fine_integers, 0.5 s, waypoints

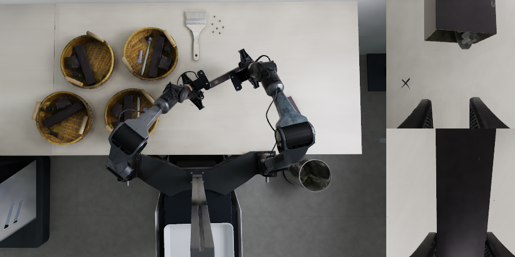R 400 -205 95, 30 15 -94, 84 41 34, 27. L 319 -21 60, 20 -40 -89, -90 -44 0, 24. Camera 110 2 1146, 4 1 -100, -3 -100 -1
39997,-20462,9468,15492,24871,4354,2709,31949,-2075,6024,24075,-15065,5766,2365

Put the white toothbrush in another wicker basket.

40831,-21086,11441,14928,24539,3686,2378,32340,-2780,3182,24057,-15033,5735,1196
